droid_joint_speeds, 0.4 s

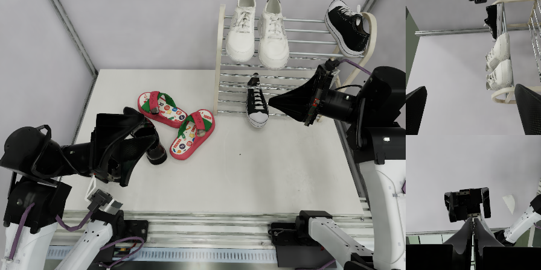R joints -1 57 73 -26 -64 81, 213 -138 455, 44 89 -8, -1 -8 -100, 0. L joints -12 33 59 -21 69 91, 124 139 457, 15 -99 6, 10 -4 -99, 86. Camera -119 15 861, 51 1 -86, 2 -100 -1

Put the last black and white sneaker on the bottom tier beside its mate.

[0.00, -0.01, 0.00, 0.00, 0.01, 0.01, 1.00, 0.01, 0.01, 0.01, -0.02, 0.01, 0.01, 0.00]
